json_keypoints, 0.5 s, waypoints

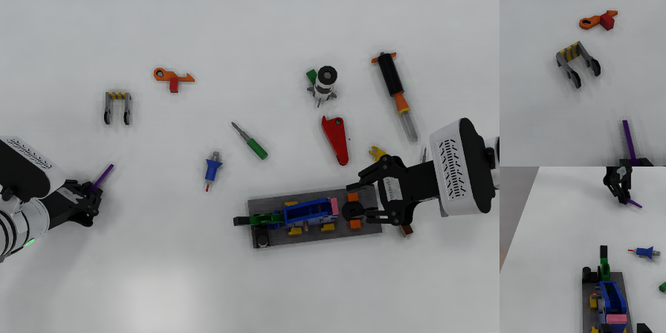R 317 -95 108, -4 69 -73, 100 7 1, 28. L 366 286 17, 39 -32 -86, -63 -78 0, 11. Camera 168 60 929, 24 -1 -97, -6 -100 0
{"right": {"points": [321.6, -177.5, 195.1, 292.4, -96.9, 107.6, 340.7, -93.4, 108.1]}, "left": {"points": [319.7, 324.0, 120.2, 356.6, 273.6, 16.6, 376.3, 298.1, 16.4]}}

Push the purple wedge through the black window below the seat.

{"right": {"points": [321.7, -177.3, 195.1, 292.8, -96.8, 107.6, 340.2, -93.3, 108.2]}, "left": {"points": [312.0, 296.4, 212.3, 349.0, 249.9, 107.5, 362.4, 264.8, 107.6]}}
